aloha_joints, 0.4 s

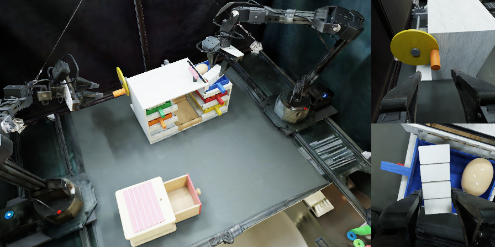R joints -50 -12 22 22 73 -71, 189 -204 200, -13 34 -93, 95 31 -2, 36. L joints 83 -11 42 103 -71 -63, 265 233 219, 6 -93 -35, -100 -6 -1, 45. Camera -447 227 889, 54 -25 -80, -43 -90 0
[1.444, -0.200, 0.738, 1.803, -1.235, -1.095, 0.66, -0.864, -0.216, 0.380, 0.377, 1.274, -1.245, 0.53]

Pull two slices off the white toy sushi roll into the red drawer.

[1.444, -0.200, 0.738, 1.803, -1.235, -1.095, 0.67, -0.906, -0.262, 0.240, 0.372, 1.459, -1.218, 0.42]
